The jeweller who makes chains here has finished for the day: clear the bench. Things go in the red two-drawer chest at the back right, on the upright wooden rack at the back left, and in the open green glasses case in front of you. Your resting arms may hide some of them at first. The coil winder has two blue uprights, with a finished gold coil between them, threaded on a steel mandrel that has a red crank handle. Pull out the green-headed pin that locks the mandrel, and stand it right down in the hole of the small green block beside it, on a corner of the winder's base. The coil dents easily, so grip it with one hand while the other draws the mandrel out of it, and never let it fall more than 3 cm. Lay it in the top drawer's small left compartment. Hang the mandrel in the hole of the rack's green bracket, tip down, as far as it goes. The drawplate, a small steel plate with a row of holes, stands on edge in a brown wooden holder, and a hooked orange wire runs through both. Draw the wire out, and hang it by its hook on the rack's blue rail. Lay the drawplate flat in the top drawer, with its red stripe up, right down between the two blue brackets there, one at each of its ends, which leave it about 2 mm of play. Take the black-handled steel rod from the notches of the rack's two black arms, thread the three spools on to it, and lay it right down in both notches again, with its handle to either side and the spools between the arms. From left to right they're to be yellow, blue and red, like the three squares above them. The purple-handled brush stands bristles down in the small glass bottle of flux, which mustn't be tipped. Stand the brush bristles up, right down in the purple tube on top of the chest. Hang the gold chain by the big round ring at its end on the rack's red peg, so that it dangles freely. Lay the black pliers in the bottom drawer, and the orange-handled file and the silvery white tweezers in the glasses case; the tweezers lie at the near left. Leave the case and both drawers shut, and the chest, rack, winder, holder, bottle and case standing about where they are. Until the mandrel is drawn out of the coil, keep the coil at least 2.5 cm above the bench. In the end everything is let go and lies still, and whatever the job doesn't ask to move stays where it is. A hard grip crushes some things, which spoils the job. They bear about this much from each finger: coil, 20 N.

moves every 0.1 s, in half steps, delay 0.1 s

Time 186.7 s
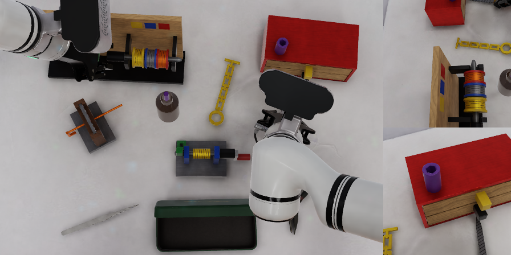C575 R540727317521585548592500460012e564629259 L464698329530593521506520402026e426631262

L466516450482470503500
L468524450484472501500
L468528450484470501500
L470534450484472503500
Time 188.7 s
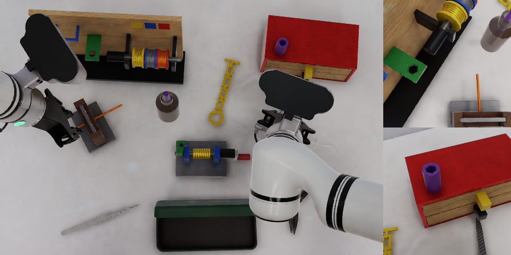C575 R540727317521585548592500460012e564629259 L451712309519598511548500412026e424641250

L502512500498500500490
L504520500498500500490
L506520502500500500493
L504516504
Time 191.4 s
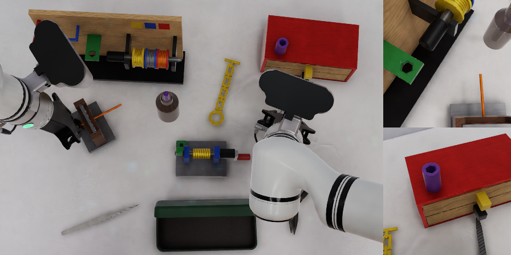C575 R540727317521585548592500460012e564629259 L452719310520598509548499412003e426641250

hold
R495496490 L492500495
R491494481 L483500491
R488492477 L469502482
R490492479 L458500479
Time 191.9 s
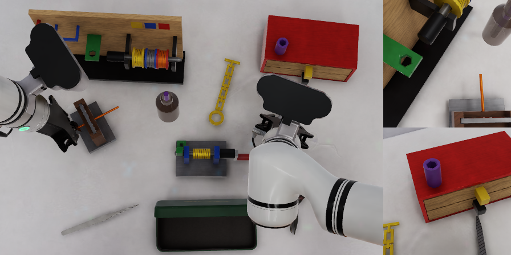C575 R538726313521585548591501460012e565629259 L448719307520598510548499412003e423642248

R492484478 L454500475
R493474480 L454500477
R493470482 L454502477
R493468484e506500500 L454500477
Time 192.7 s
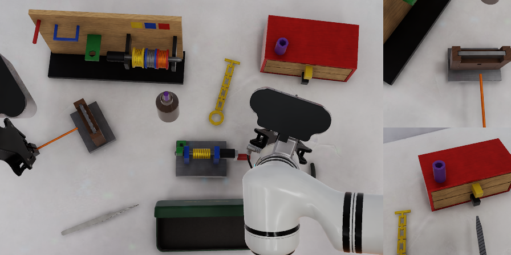C575 R535713305519586548593500464012e569625260 L433718299519598509548498412003e415642240

R493460486498492504490 L500440506504500502500
R493472482499492508490 L501430510508500501500
R495478480499492508490 L503428512510500499500
R492474474497492510490 L508454522520498501500
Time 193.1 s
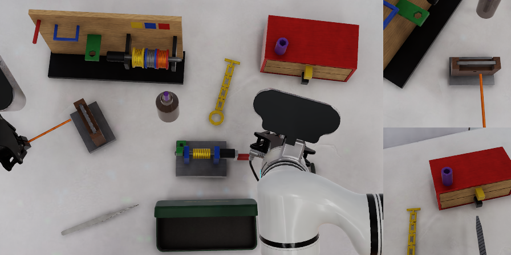C575 R533706302512587548595503470012e575622261 L434705301519597514549503413003e413642238

R490470471497490512490 L514478533532498502500
R485476455497490520490 L518494531534496502500
R480484441496490528490 L518496531534496500500
R487492457497494520490e552514466 L511498519522496498500
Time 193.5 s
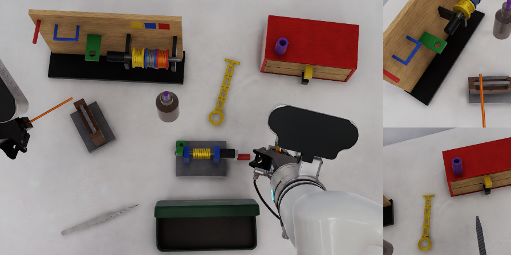C575 R528702291494589545596518478012e586621257 L437701308518590539550525417003e416646229

R489496457497494520490e551518458 L511498519522496500500
R476496444498492530490 L516494531530498502500
R485500455498496522490 L515498519522498498500
R487500457498498522490 L511498519522496498500
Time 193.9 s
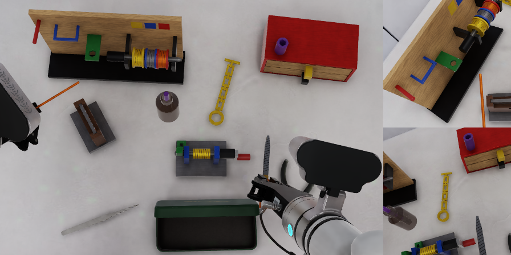C575 R525701282477587543593533482012e597624247 L440700313517582554552540424003e420650219

R474496446498494530490 L514494531530496500500
R487500453495496520490 L513498519520498501500e505504460
R489500459497496520490 L511498519522498500500e499498460
R476496446498492530490 L508490531532498502500
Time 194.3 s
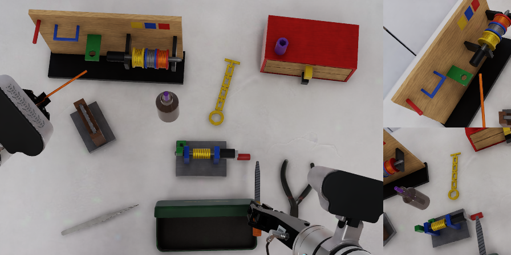C575 R521701274462583541587547485012e604624238 L443698318516573567552551432003e424652212

R487502453496496522490 L505498520522496500500
R499500486519466491490e513490485 L512498521522496498500
R500498502542432467490e500480526 L516492533532496500500e512498465
R498496502545422463490 L519492535536496499500e512498467
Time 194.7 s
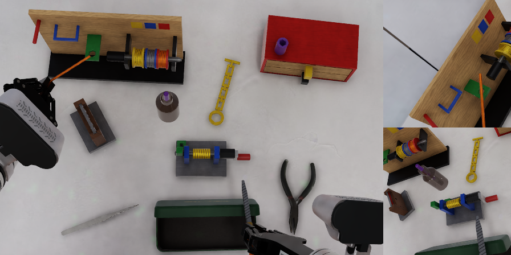C575 R519702267454580539589540523012e609621234 L446697325514555582554565447003e429653204

R498494504545422463490 L515490535538498503500
R496494506547420463490 L517490535538496499500
R496494506547420463490e492480527 L521488535538496497500
R496496506547420463490e493486519 L512490521527512538500
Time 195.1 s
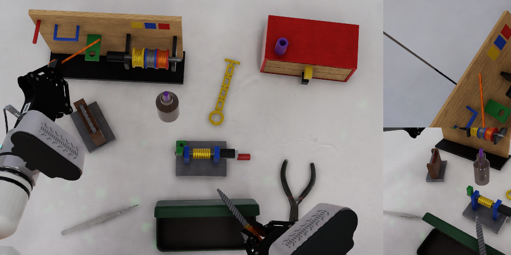C575 R519701267454580539563499578012e606615243 L449696331511533594550580466003e432653202

R498498502544426465490 L509492507518526579500
R498498504545422463490 L504496504513530591500
R498496506547420463490 L502500502511530591500
R496522494531452482490e512528467 L502500500510532589500
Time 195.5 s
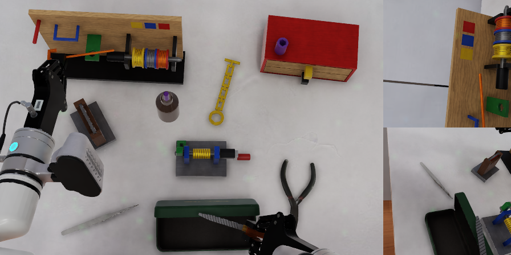C575 R519702267453579539508460591012e606615244 L449695332511531594482594471003e433654202

R493548484512480499490e520552440 L502498500510530587500
R493536482502494504490 L500498500506516550500
R491508493 L500498500503504510500
R492496501
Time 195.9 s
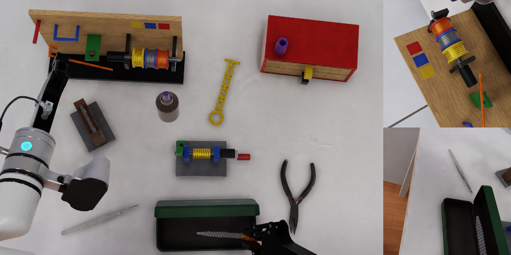C575 R518707265451578538503458591012e607619239 L450695332511531594452585478003e433654202

R496498502
R496498502
R496496502
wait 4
R496512498500498500490 L506500502498496494500
R492524499500496500490 L510500501497494488500
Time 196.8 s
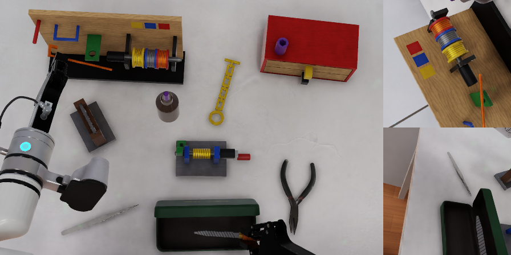C575 R517708266450578539503457590012e607621238 L450695332511531594454586477003e433654202

R490530497500496500490 L508498501502510530500
R488530495500494502490e500532468 L498500500507524576500
R484534497500494502490e499538460 L496500500510526582500
R488538497 L498500500509520564500
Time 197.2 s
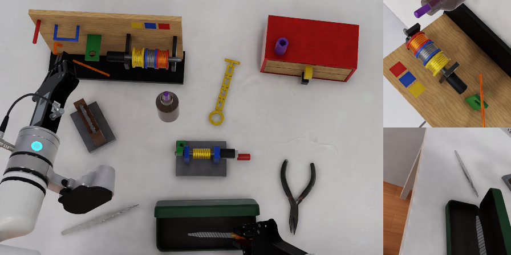C575 R515714266448577537499456590012e606625236 L451695332511532594420560490003e435654202

R484532497498498502490 L498500498506516552500
R488518497 L496500498502508530500
R492514499e498522474 L496500500504508524500
R492516501500498502490e498524468 L496502500504510530500
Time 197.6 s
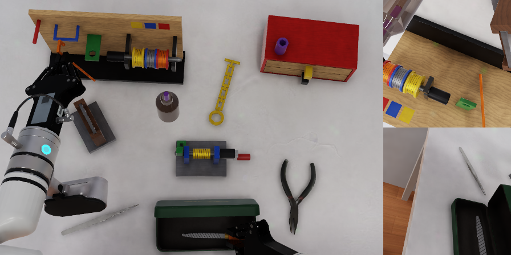C575 R513719266447576537498456590012e604630232 L451695332511531594405532501003e436654202

R494518498 L498502500502508528500
R492512501 L500498500502506522500
R492508501 L500498500503506518500
R494508502e497514482 L496502498501506518500
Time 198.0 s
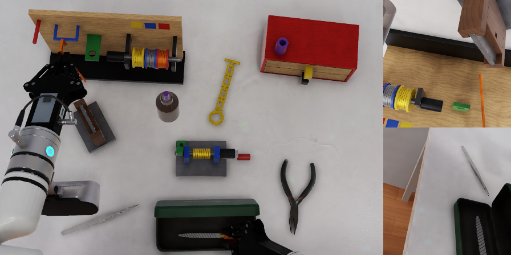C575 R511721267447576537498456590012e603633229 L451694332511531594401516506003e436654202

R496510502502498500490e496516476 L496502498501506518500
R496512498 L498500500501504518500
R496508498 L500500500501502512500
hold
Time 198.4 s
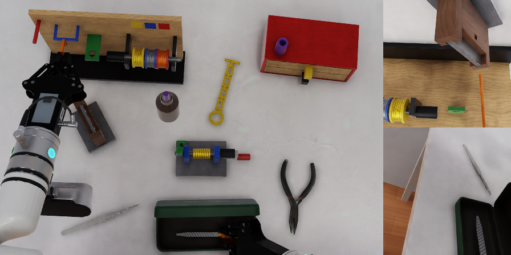C575 R511723267446576537498456590012e602635227 L451695332511532594401506510003e436654202

hold
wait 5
R500500500500500500514 L498500502
R500500500500500500507 L498502504502502502500
R500500500500500500505 L500502506
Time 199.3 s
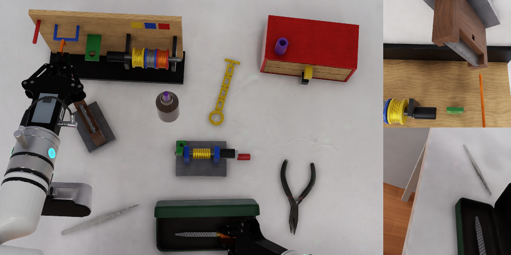C575 R510723267446576537498456590020e602635227 L450695333511532594401505509003e437654202

L501502508
R510486495e513494481 L501500508
R522470492e524484476 L499500508
R531466488 L498500506500500502500
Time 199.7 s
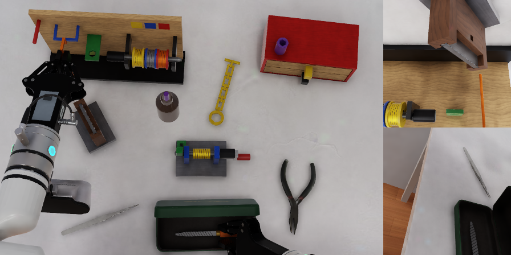C575 R511719266445575537498455589019e604634225 L450695334511531594401504510003e436654204

R533468490 L498500506
R522482494475536516500 L500502506
R512496499450570532500 L501502508500502502500
R504504496443578538500 L501502508
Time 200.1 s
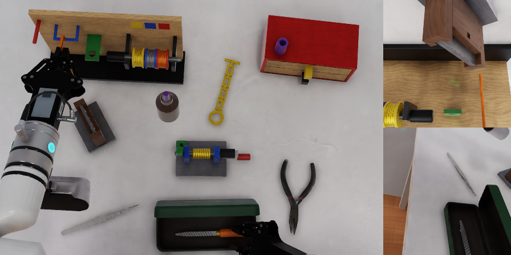C575 R516715266446576537533478592019e607632218 L450696335511532594401503510003e436655205

R498502494443578540500 L498502506
R500502494441580538500 L498502506502500502500
R500502494441580538500 L499502508
R498502494443580540500 L501500508
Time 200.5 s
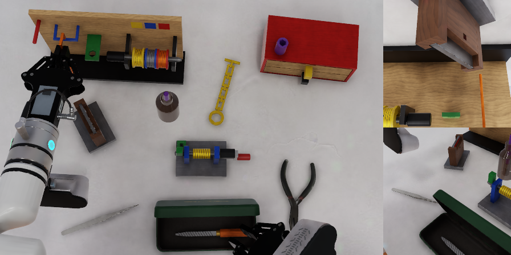C575 R516715266446576537575522563019e604637208 L450697336510531594401502510003e436655206

R497502492443580540500 L503498508502502500500
R528506496471550512500 L500500506
R556508502501520484500 L498500506
R554508504509508479500 L500500506500502502500
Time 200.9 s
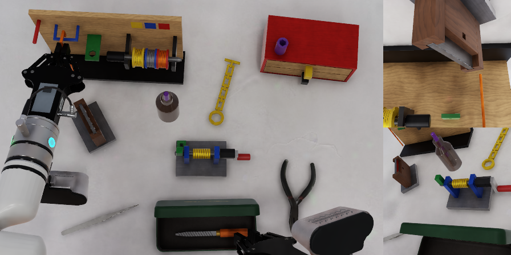C575 R522716266453578541588540525019e599641198 L450697337511531594401501511003e435655207

R548504521510508477500 L498500506
R549498543514510473500 L498502506
R531496534511508483500 L498502504
R519496541509508485500
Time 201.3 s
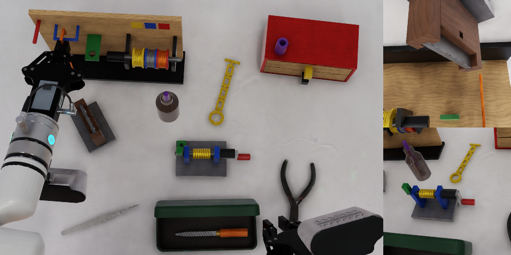C575 R531716272468581550595523523019e593644194 L450697338511531594401500512003e434655208

R520494559511508479500
R517488565511508479500e463530539 L498500500
R509488566509508483500e465526549 L500502500
R509490570511508483500 L500504500
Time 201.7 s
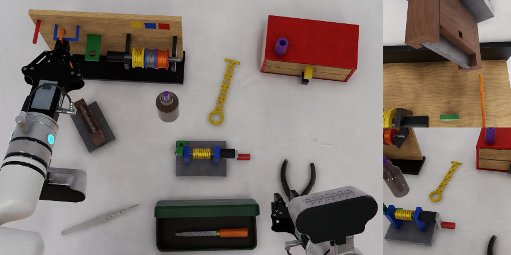C575 R536715284483581557598508518019e586649198 L449697338511531594401500512003e434655209

R505490574511508485500 L502504500
R500492550507506489500 L500504500
R502494550506506494500e490504551 L500504500
R508502562506510494500e492500563 L502504500
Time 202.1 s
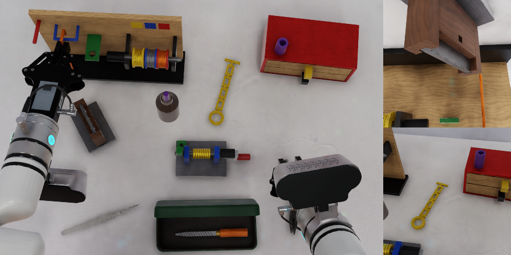C575 R537714296493578562599499512019e580652207 L449698338512531594401500512003e434655209

R515500575509510489500 L502504500
R506498550506506494500
R503502548504508500500 L500502502
R514510559506512502500e498490552 L500502500
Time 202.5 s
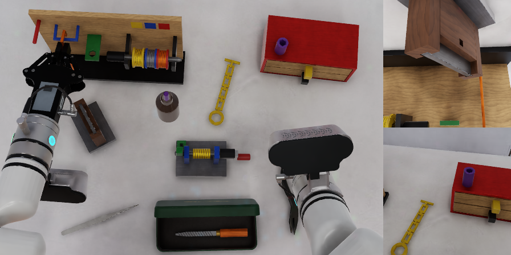C575 R541715310502575566600495503019e577652219 L449699338512531594401501512003e435655209

R515510565506514502500e500486560 L502504500
R512504551504508500500
R509506539504508502500
R506512534502508506500 L502500500
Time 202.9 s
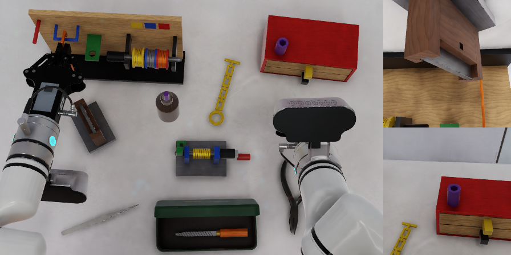C575 R543717319506574567600495496019e576651226 L450699338512531594401501512003e435655209

R508510531502506504500e506486534 L500502500
R506506528502506504500e511484535
R508504526502504502500 L500502500
R507504520
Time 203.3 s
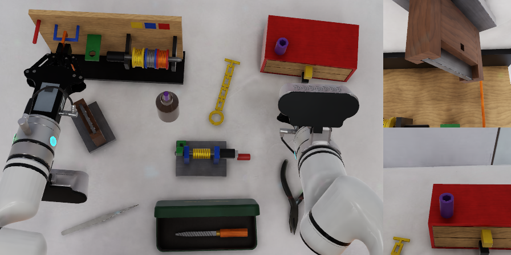C575 R545719325507573568600499491019e576649231 L450699338512531594401501512003e435655209

R505504514502504502500
R503502512e508488522
R501502510e510486525
R505498512500500500500
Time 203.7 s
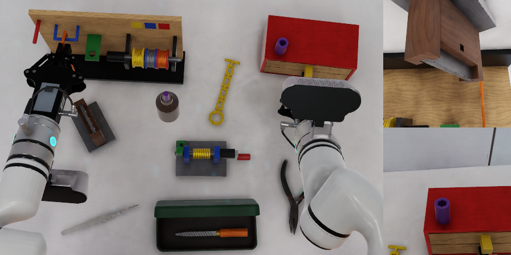C575 R545719327507572569599500489019e576648233 L450700338512531594401501512003e435655209

R507502510 L500502500
R505502510500504502500
R505500508
Re505494510
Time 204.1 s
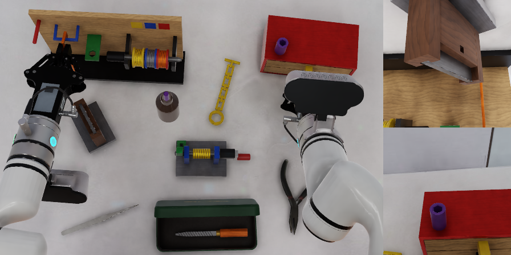C575 R546720328508573568599501487019e577647235 L450700338512531594401501512003e435655209

Re505494510
hold
hold
hold
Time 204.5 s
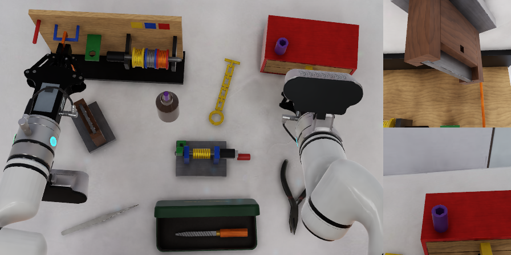C575 R546720329508572569599501487019e577646236 L450700338512531594401501512003e435655209

hold
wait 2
R500502500500500500511 L500500500502500500514
R500504502500500500511 L500500500502500500509
R498504504502500500507 L500500500500500500505
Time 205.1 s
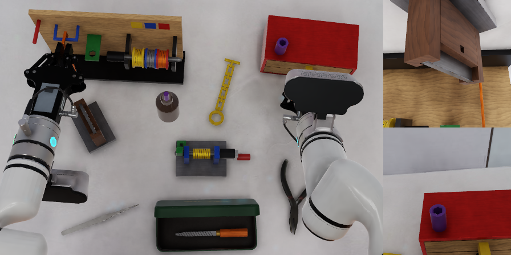C575 R547720329509573568599500487028e577646236 L450700338512530595401501512013e435655209

R496504504
R496504502e505490516 L496492474
R498504502e507488518 L494484446
R503500508 L495506434489508509500
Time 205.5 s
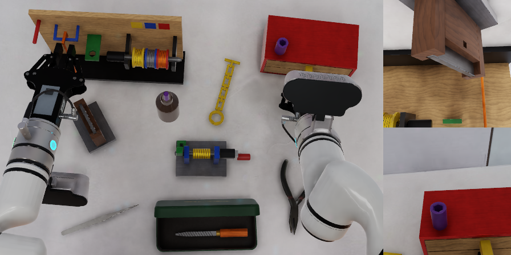C575 R547721329508572569599501487029e577645237 L450697334512529595401501513013e432654206

R500502506 L499526434477518518500
R498504504 L501530436475522520500
R496504502 L503530436475524520500e446476478
R496504502 L505528435477526518500e445472486
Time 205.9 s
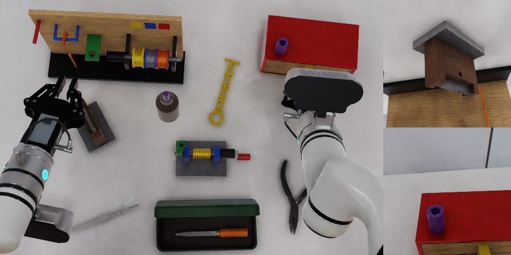C575 R548722330509572569599500487029e577644239 L452702319523548585406489531013e419648199

R494504504e501490514 L509526435476524508500
R496504504e501488516 L505530435479528514500
R498502506 L506526437481530513500
R500502506 L508524437483532511500
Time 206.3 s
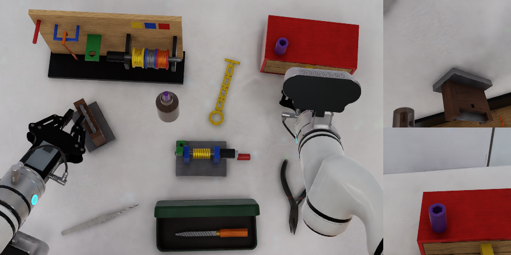C575 R547723331509572569599500487029e577643241 L455707308533560573413489548013e407641201

R498504504 L506524439483532511500
R496504502 L504522440485534511500
R496504502 L506520441487536509500
R496504504e499492512 L502522442488534505500
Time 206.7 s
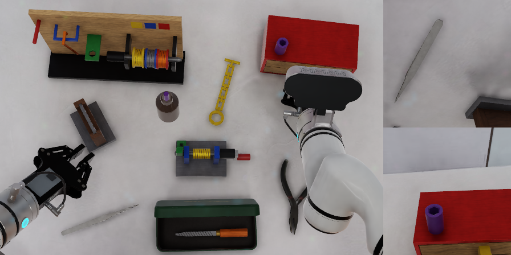C575 R548724331509572569599500487029e577643242 L459713292547571553431492572013e392626214

R494504504e499492514 L502518446488534505500
R498500506 L499516452492532503500
R500502504 L500508468496528500500
L497506480498522502500
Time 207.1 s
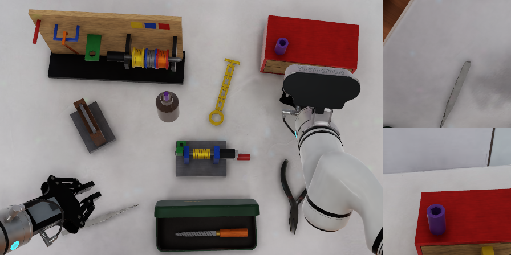C575 R547724332509572569599500487029e577642243 L460717281555574537447497584013e387614229

L502498498502512500500
R496500502 L501502492500510500500
R496502502 L503506482498512498500
L503504486498512498500
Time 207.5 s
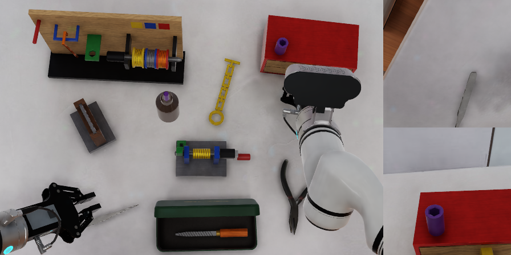C575 R547724332509572569599500487029e577642243 L461718278560574531455499589013e389608239

Re501492512 L503502492500510500500
Re501490512 L502502494500508500500e500502498
R504498504 L499504490498506500500e498504494
R504502502 L499506488500508500500
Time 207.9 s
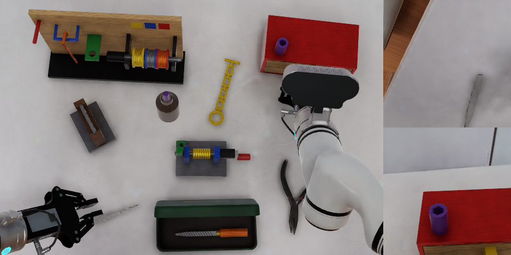C575 R547724333508572569599501488029e577641244 L461718276561574527460499592013e390608242

L499506488
L501504490500506500500
L501502492
hold
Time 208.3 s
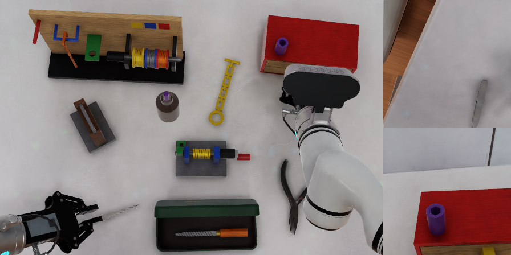C575 R547725333508572569599501487029e577641244 L461719274562574525463499593013e390608242

hold
hold
hold
hold
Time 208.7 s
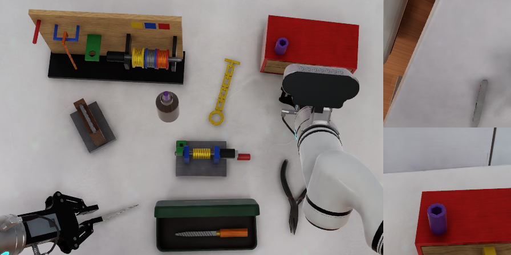C575 R547725333508572569599501487029e576641244 L461719274562574525463499593013e390608242

hold
hold
hold
hold
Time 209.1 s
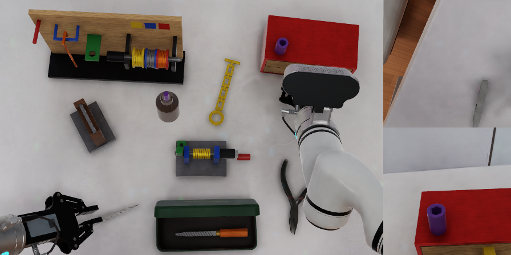C575 R547725333508572569599501487029e577641244 L461719274562574525463500593013e390608242

hold
hold
hold
hold
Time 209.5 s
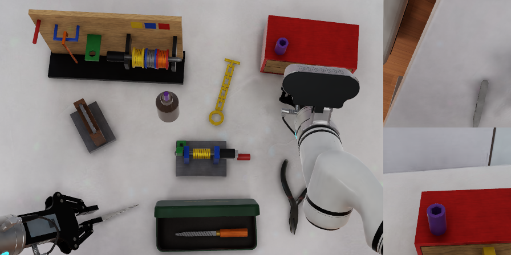C575 R547725333508572569599501487029e577641244 L461719274562574525463500593013e390608242

hold
hold
hold
hold
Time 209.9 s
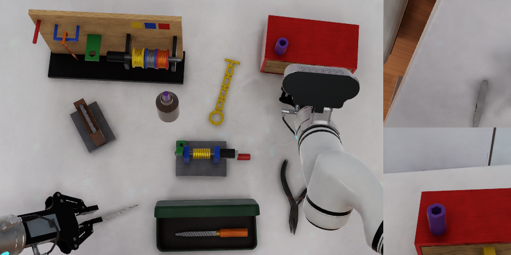C575 R547725333508572569599501487029e576641244 L461719274562574525463500593013e390608242

R500500500500500498471 L504508500
R500500500500500498471 L506516500
R500500500500500500483 L508518499
R500500500500500500489 L508518499
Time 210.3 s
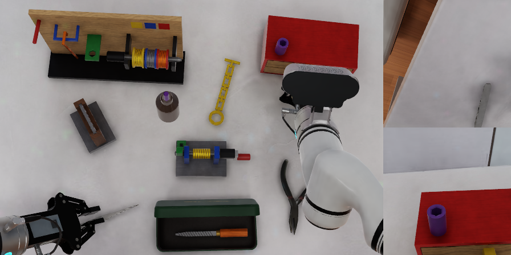C575 R547725333509572569599500487012e576641245 L462722274562574525463500593013e391611242

R500500500500500500489 L506512500
R500500500500500500489 L504510502e499516484
L502510502500500498500e499518482
Re503492510 L502514498
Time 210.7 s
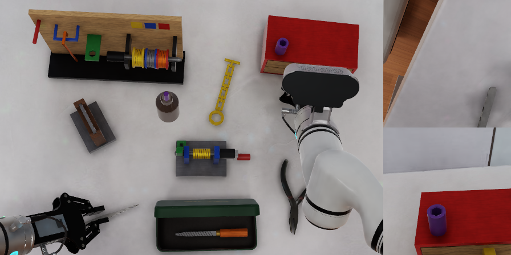C575 R547725333509572569599500487012e576640245 L463724274563574525463500593013e391613241

Re503490510 L502508500
L506504502
L504506502
L504508502
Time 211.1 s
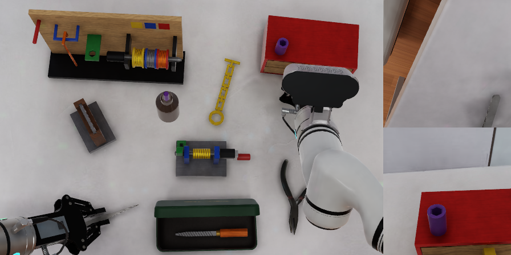C575 R547725333509572569599500487012e577640246 L464726274563574524463501593013e392615240

L502510502
L502506502
hold
hold
